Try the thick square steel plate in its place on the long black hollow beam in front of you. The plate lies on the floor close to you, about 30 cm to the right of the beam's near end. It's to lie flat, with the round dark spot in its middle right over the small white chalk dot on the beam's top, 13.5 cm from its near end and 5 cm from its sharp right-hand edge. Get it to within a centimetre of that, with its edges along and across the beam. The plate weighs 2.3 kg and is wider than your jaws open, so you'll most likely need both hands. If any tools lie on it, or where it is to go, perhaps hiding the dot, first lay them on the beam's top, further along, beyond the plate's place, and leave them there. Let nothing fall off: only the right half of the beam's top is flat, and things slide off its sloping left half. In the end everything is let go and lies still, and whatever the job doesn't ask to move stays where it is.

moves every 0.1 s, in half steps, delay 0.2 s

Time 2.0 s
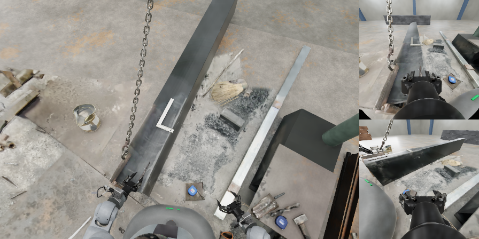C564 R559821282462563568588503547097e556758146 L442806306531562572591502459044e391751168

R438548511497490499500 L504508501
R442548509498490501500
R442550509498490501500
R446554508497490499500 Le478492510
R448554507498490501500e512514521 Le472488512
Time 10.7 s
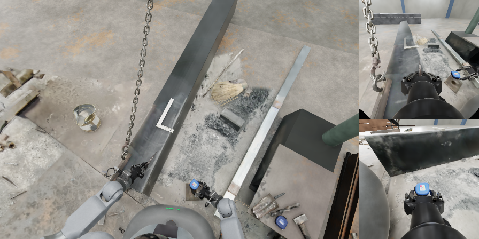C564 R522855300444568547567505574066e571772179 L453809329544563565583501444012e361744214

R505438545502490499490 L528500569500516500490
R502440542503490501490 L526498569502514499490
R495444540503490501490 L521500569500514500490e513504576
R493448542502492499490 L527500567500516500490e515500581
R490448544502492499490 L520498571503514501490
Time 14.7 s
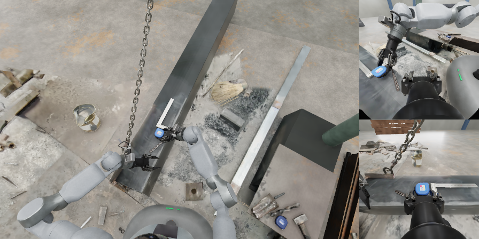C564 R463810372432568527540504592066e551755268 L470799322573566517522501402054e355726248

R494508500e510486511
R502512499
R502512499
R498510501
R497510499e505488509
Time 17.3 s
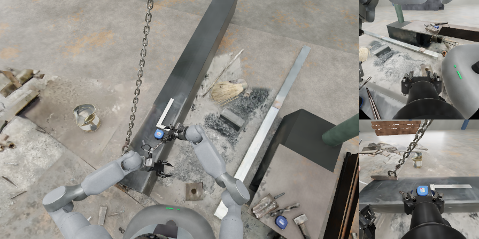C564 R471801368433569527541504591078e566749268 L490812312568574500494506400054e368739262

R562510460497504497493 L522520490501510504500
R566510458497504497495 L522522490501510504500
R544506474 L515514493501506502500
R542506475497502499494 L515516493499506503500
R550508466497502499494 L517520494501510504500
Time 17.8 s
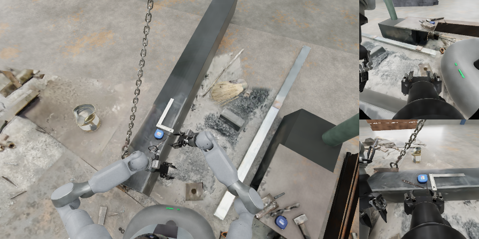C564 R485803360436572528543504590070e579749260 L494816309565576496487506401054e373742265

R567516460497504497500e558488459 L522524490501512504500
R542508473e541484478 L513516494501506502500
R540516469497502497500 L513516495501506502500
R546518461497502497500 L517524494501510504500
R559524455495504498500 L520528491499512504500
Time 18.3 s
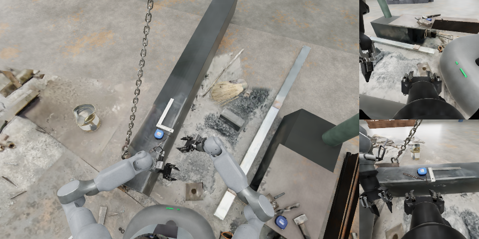C564 R496804353438573528545504589064e590748252 L498822308563578493480507402054e378745269

R556524453497506497493 L516530492499510504500
R553524452497506497493 L515530495501510504500
R550526449497504497495e543484454 L516530492501510504500
R549528452497504497500e541480454 L517530494501510504500
R547538446497504497500 L515532495501510504500
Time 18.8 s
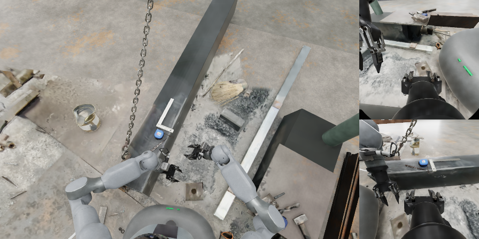C564 R510810342442576529549504587058e598748241 L502829306559580487471506405054e384747273

R544540443495504498500 L515532495501510504500
R540538444495504498500 L513532495500510506500
R539536447497504497500 L513532495499510504500
R535540442 L512532498501510504500
R521524463e521480476 L504522499501506504500
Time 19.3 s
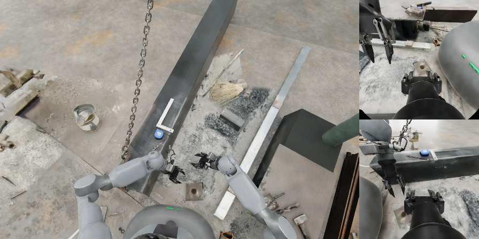C564 R519818331445578530552504585058e605745230 L506836305555582483463506407054e391749276

R524526464497504497500e522478478 L508518497501506502500
R528534452497504497500 L509526497501508504500
R531548437495504498500 L511532494501510504500
R522532459 L506520498501506502500
R521528461496502499500 L503520501501504502500
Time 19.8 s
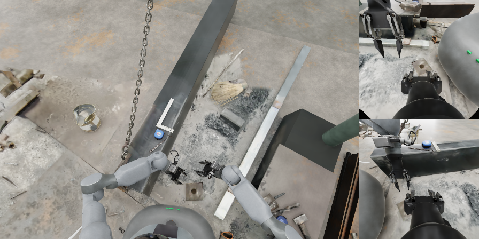C564 R527827319448580530554504584058e611742221 L508843304552583480456506410054e397751278

R526534453497502499500 L506526500501508504500
R534546440494504496500 L511532494501510504500
R522528459 L506520498
R518528460497502499500 L502522499499504503500
R522538452497504499500e513478477 L504530501501506504500
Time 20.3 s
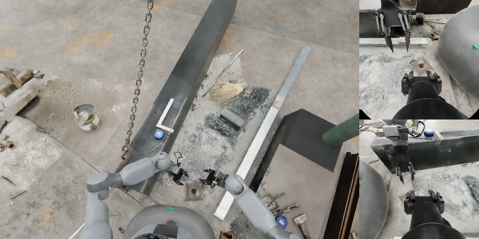C564 R533835309451582529556504583058e614739213 L509849303549585478451505413054e403753280

R530550439495506498500e514478474 L508534497501508504500
R526554440495504498500 L506534498501508504500
R522558440495504498500 L504536501501508504500
R520554447495504498500 L503536501501508504500
R516558448495504498500 L503536501501508504500
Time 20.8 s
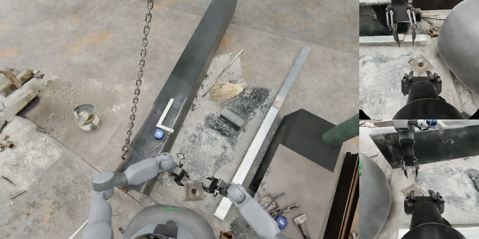C564 R538845298453583531559503581058e615736207 L511857303545586476446505416054e409755281

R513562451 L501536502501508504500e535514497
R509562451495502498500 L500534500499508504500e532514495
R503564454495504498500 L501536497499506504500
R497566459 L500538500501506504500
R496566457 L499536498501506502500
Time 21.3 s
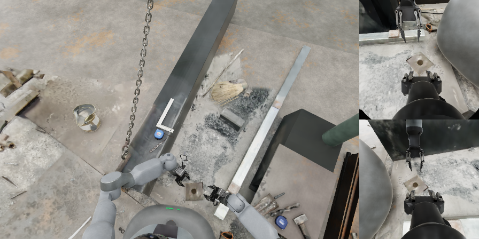C564 R542858288456585530561503580058e614738203 L512866303541587473440504420054e416757281

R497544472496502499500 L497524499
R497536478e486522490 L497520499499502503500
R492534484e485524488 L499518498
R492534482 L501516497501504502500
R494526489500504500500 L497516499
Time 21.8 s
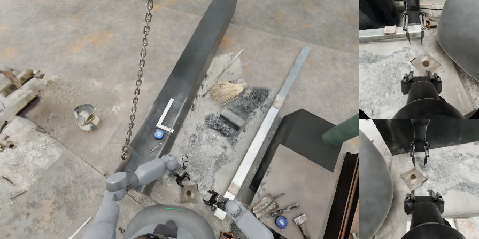C564 R541870281457585529561504579058e612743202 L512872303539588472437503422054e421758281

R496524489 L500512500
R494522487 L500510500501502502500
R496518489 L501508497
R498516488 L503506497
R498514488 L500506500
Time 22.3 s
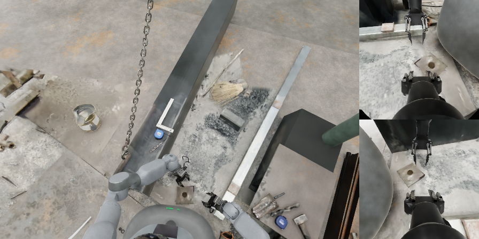C564 R540874280458585530562503578058e609746201 L511874303537588472436502423054e424759281

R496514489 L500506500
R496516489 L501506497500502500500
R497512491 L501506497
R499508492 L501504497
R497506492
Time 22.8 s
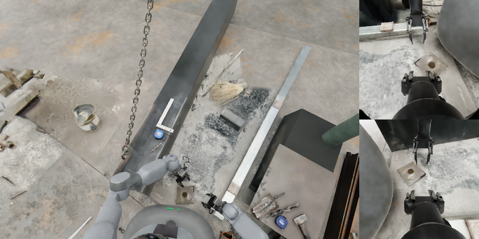C564 R539876279458585530562503578058e609747201 L511876303537588472436502423054e425759281

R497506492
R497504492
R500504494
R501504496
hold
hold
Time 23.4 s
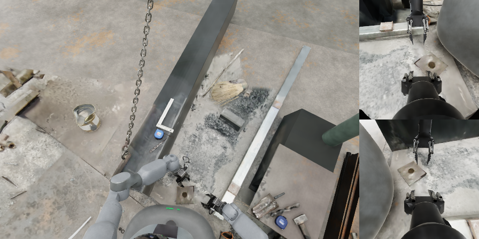C564 R539877278458585530562503578058e608747201 L511876303537589472436502424054e425759281

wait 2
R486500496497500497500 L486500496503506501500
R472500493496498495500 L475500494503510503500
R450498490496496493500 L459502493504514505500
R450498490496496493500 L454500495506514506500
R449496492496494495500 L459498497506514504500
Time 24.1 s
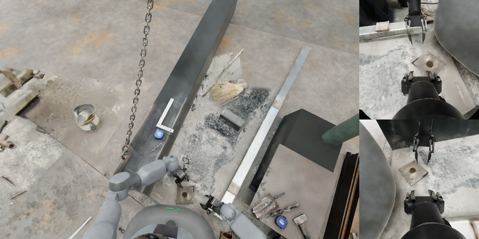C564 R536878275461588527562503578058e607749201 L507877301533590471431503428054e423758281

R472496497 L476496498503508503500
R477496500499498498500 L481496500503506503500
R480500498499498496500 L479498501503506503500
R474498498 L477498501503506503500
R478498499499498498500 L481498500503506501500
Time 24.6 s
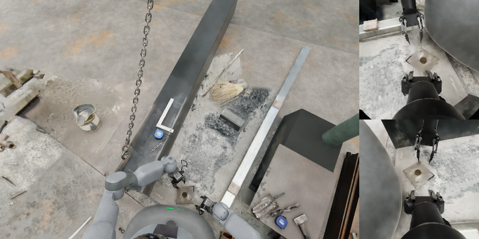C564 R529878273464590524560503580058e605752203 L501877300529591472425503433054e419757281

R487498498 L484496501
R485498501499498498500 L484498503501504502500
R490498501 L487498505
R488498502499500498500 L489498504503504503500
R489498499 L487498505
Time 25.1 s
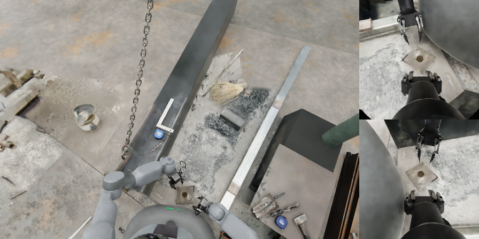C564 R524878272465591522559504580058e603754204 L498877299526592471422503437054e417757282

R488498502499498498500e501498516 L491496503
R494498500e503496516 L491498505
L494498506
L496498506
R504500501 L496498506
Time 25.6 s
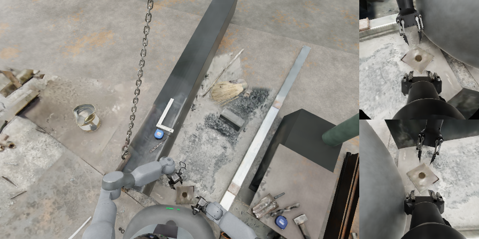C564 R522878272466592521559503581058e603754206 L496877299525593472421503438054e416756282

R504500501 L496498506
L495498504
hold
hold
hold
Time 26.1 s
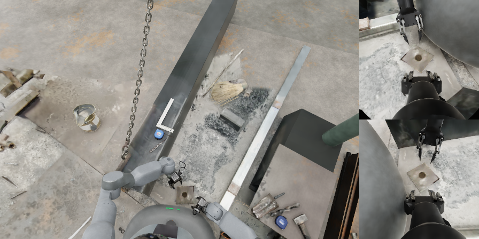C564 R523878272466592521559503581058e603754206 L496877299525593472422503438054e416756282

hold
R501502502 L503504501
R501506504501500502500 L503508503
R501510502 L503510501
R500512500 L504510499
R498512501 L503512497
R498510501 L504512494
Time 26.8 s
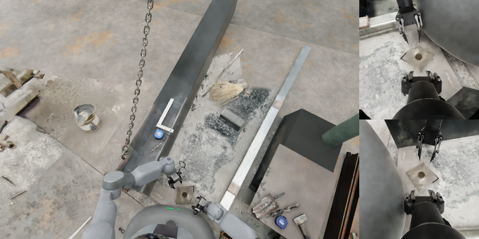C564 R523879272466591522559503581058e603754206 L495878301525593473422503438054e417756282

R498510501e501498515 L502512495
R496510499e501498515 L502514495
R499512498 L504514494
R499512496 L504512492
R498510501 L502512495
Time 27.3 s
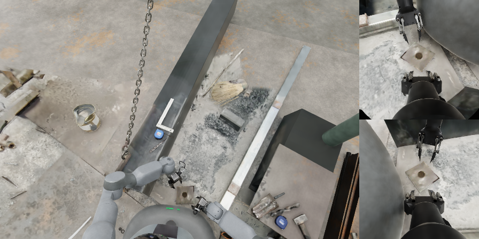C564 R523882273466591522559503581058e602755208 L495880301525593473422503438054e418757282

R496512501 L502514495
R498512501 L502514495
R498510501 L504512494
R498510501 L502512495
R496510499 L502512493
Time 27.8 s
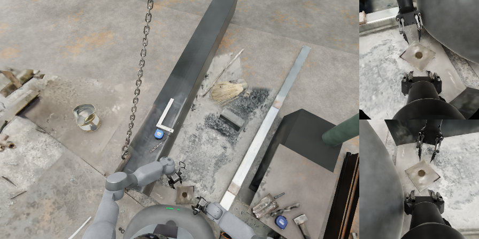C564 R524884272466591521559503581058e601756209 L495883301525593473422503438054e420758281

R496508499e500500513 L502512493
R496510499e501498515 L504512494
R500512500 L504512494
R500500500 L500500500
R500500500 L500500500
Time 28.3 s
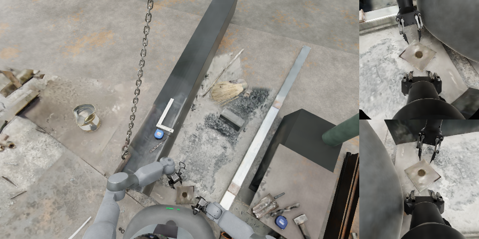C564 R523886273465591522559503581058e601756210 L496884301525593472421503438054e421758281

hold
hold
hold
R498498501 L501498497
R493496504 L506494494
R488496508 L511494490
